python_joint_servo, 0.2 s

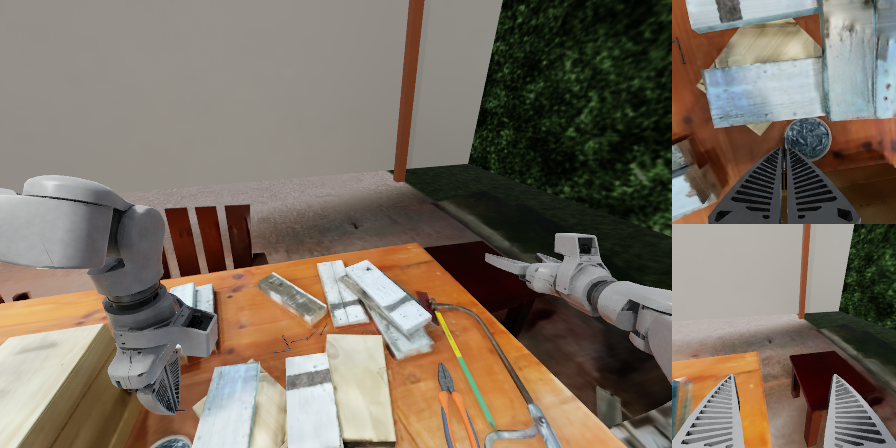R joints -78 -14 30 -130 12 -55 22, 469 -432 190, 95 0 -32, 0 -100 0, 119. L joints -81 75 167 -148 -22 62 -57, 157 315 102, -3 9 -100, -100 -3 3, 3. Base. Camera -118 25 589, 89 0 -45, 0 -100 -1
right.servo_j([-1.363, -0.248, 0.527, -2.261, 0.210, -0.967, 0.391])
right.gripper.move(0.119)
left.servo_j([-1.418, 1.308, 2.915, -2.579, -0.388, 1.083, -0.998])
left.gripper.move(0.003)
base.move(0.000, 0.000, 0.000)

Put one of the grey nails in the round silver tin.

left.servo_j([-1.458, 1.418, 3.041, -2.643, -0.388, 1.262, -0.889])
left.gripper.move(0.000)
